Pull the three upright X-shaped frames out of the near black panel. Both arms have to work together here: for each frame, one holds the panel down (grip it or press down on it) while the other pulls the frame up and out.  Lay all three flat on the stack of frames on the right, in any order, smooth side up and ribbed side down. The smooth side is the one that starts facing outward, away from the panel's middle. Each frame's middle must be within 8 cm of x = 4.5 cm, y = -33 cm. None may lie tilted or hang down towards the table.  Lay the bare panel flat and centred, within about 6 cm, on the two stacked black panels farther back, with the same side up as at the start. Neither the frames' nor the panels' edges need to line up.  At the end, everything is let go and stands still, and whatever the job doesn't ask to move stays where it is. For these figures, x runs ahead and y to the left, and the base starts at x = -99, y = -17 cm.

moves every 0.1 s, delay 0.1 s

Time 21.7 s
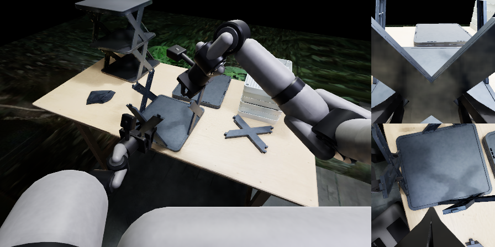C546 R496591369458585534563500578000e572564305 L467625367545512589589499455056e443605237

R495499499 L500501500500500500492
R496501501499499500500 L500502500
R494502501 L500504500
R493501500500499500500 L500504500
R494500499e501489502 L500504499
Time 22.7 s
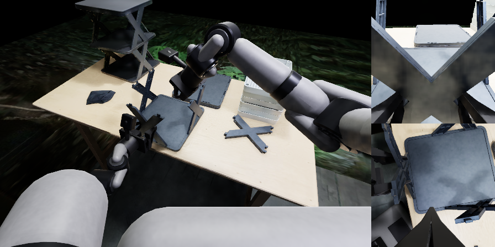C546 R492592368457585531560500580000e571559306 L467625368545511589589500455056e443605237

L499502499
L499502499
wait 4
L502500491499497500490
L505500483500495500490
L510501476499494500490
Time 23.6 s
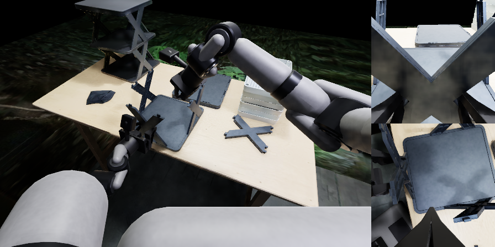C546 R492592368457585531560501580000e572559306 L467625366543511590590500457056e444605235

Re504489501 L515499475499493500490
Re505486501 L520500474499492499490
R502500500 L522501474499492499490
R489510503498496497500 L519500478499493499490
R478520507495492494500 L517499480499494499490
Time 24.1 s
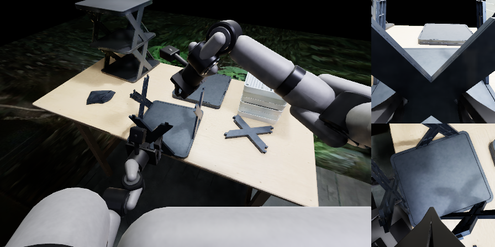C546 R492592369458585531560500580000e571555307 L474625355529511595596500471056e450606223

R471520507495491494500 L514499483500494499490e501496488
R476517505499493496500 L515499483500494499490e501495489
R485525503499495497500e483488503 L515499482499494500490
R493533500498496497500e488494501 L515499482499495499490
R500534502499497498500 L508499490
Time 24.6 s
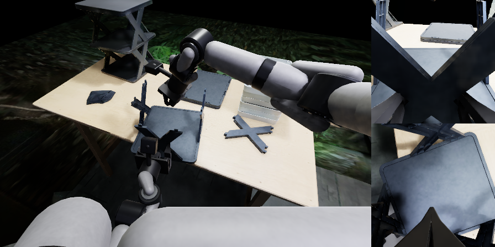C546 R483606371463590522551500586000e560549310 L480625347518511598598500482056e453605217

R499532501499497499500 L503499496
R497533498499497499500 L502499498
R498536497499497499500 L502499498
R499537498499497499500 L502499499
R500535499498498499500 L502499499
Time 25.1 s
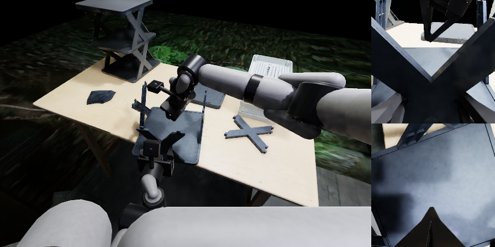C546 R484622372465592519548500588000e557552309 L481625345516511598599500484056e454605216

R499530498499498499500
R498523499
R497519498499498500500
R499516499
R500511499
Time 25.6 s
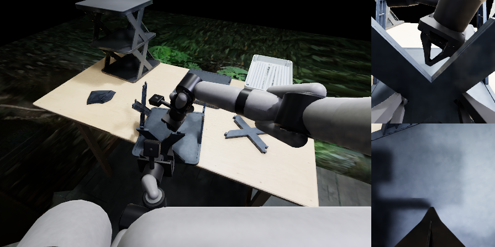C546 R484636372467593517547501588000e552556309 L482625345516511598599499484056e454605215

R499509499
R500508500
R500508500
R500508500
R500508500
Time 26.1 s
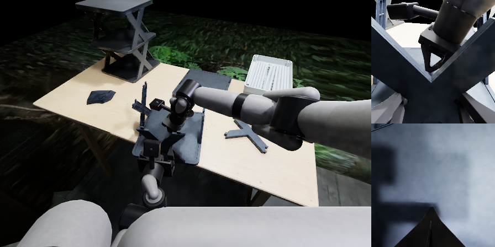C546 R484640372467593517547501588000e550558308 L482625345516512598599499484056e454605215

R500506499
R501503500
Le505500498
Le505500498
hold
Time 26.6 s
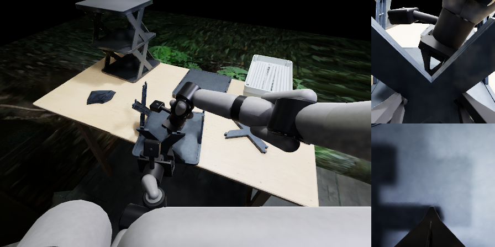C546 R484642372467593517547501588000e549559308 L482625345516512598599499484056e454605215

hold
hold
hold
R501502500
R501504500
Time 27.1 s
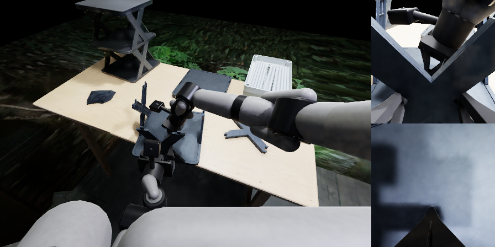C546 R483642372466593517546500589000e549558308 L482625345516512598599499484056e455605215

R501504500
R502503499
R502503499 L500495500
R501503499 L500490500
R501488499 L500484500
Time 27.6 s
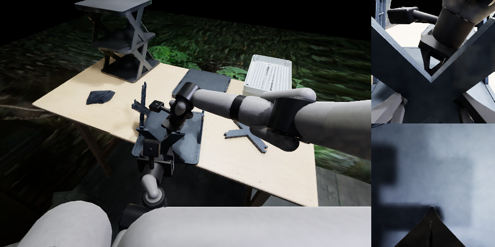C546 R483642372466593517546501589000e549558308 L481625345516513598599499484056e455605215

R503473501 L501480500
R503461503 L500475502
R501467507 L498479503503499500490
R501468506 L498486503503499500490
R503466503 L498491503
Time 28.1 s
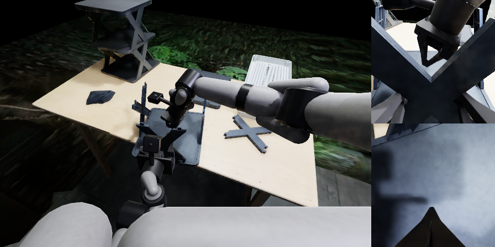C546 R483631372466593516545502589000e552553309 L482620344517514598599499483056e455604214

R502458505 L498491503
R501467506 L498491503
R502469503502500501500 L498491503
R505467500502501502500 L498492502
R508460502503502503500 L498494501
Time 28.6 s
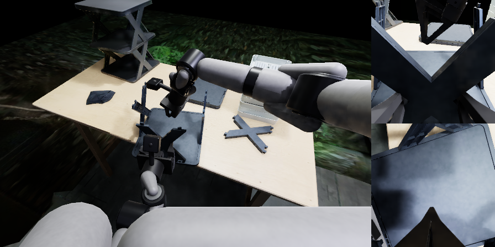C546 R484617372465592516545502589000e556548310 L482620344517514598599499483056e455604214

R506468504503502502500 L499495501
R510471502504503504500e521503497 L499497501
R512468498505504508500e531510494 L499498501
R516465497505505510500
R515479499503504505500
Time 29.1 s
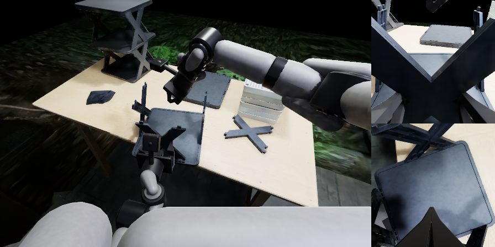C546 R487600373456587524549500587000e567547309 L482619345517513598599499483055e454604214

R521487495503500502500
R528486490505496501500
R535483489506495502500
R525490494503498501500
R525496492502496498500
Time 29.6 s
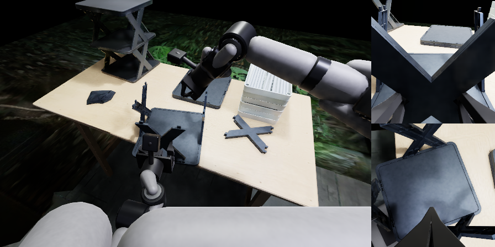C546 R499593371452582530548496587000e583546304 L482619345517513598599499483055e454604214

R526497487503491496500
R536498487504490494500
R530497495503495496500
R527497493503494497500
R528498488504491496500
